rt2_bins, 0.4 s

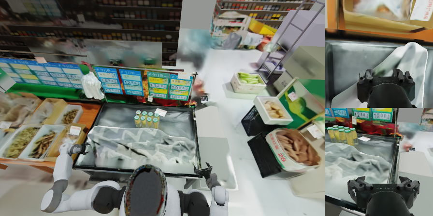R 304 -340 196, 80 21 -56, 26 -97 2, 102. L 403 691 74, 42 2 -91, 91 4 42, 64. Camera -54 -49 1323, 63 4 -77, 7 -100 1

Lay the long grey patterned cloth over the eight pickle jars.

0 128 128 128 128 128 128 0 137 128 113 128 128 128 95
